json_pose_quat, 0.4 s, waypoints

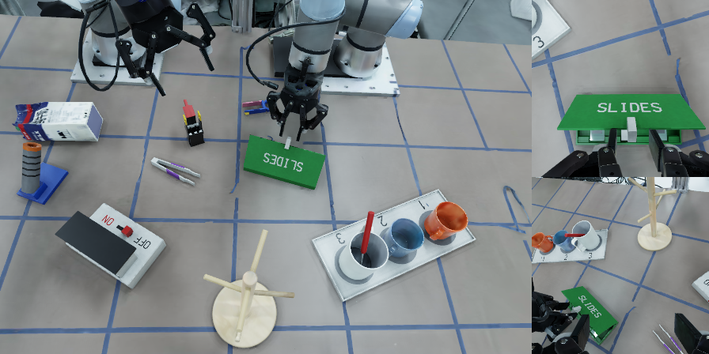R 441 -90 336, 39 43 -82, 44 -87 -25, 88. L 382 119 133, 23 -6 -97, -29 -96 0, 37. Camera 881 -1 772, -51 8 -86, 2 100 8
{"right": {"position": [0.441, -0.090, 0.336], "rotation": [0.181, -0.935, -0.186, -0.243], "gripper": 0.088}, "left": {"position": [0.382, 0.119, 0.133], "rotation": [0.016, 0.982, -0.145, 0.117], "gripper": 0.037}}

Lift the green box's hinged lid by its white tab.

{"left": {"position": [0.386, 0.118, 0.110], "rotation": [0.017, 0.982, -0.145, 0.122], "gripper": 0.036}}
